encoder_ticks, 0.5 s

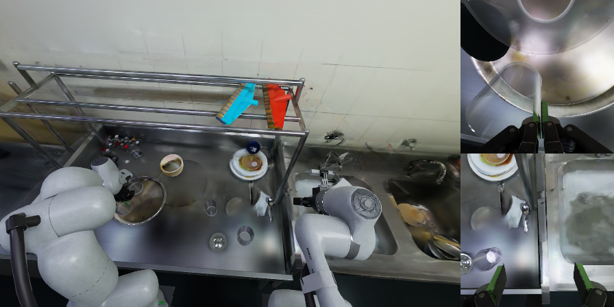R joints -2 -63 -7 -160 -3 125 -6, 348 -351 398, 48 1 -88, 1 -100 0, 87. L joints 21 12 8 -133 1 142 11, 441 557 97, -6 2 -100, 30 -95 -3, 4. Camera -40 -49 1096, 67 3 -74, 6 -100 2
2020,1329,1972,223,2016,3472,1985,87,2287,2184,2141,532,2061,3664,2179,4

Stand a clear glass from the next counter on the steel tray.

2020,1329,1972,223,2016,3472,1985,88,2285,2213,2138,530,2055,3707,2179,0
